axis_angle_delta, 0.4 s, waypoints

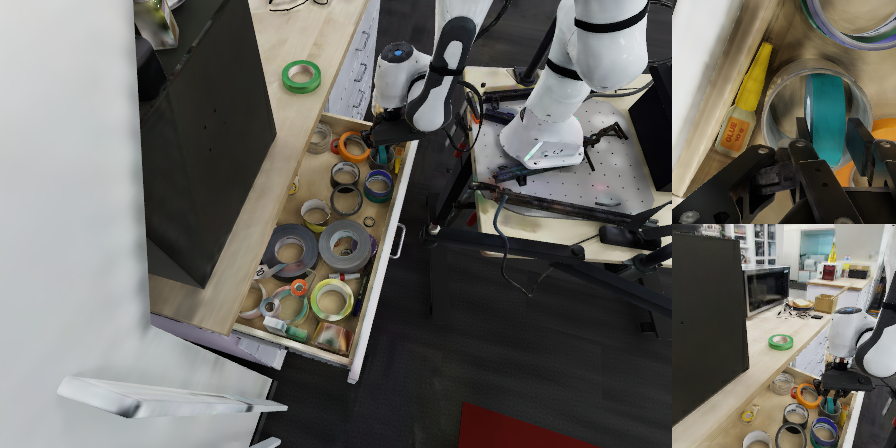R 397 10 -86, 0 0 -100, 97 24 0, 26. Camera 479 715 798, 4 -45 -89, -100 -8 0

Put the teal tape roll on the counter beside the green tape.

position: -0.5 0.0 2.2; gripper: 0.0
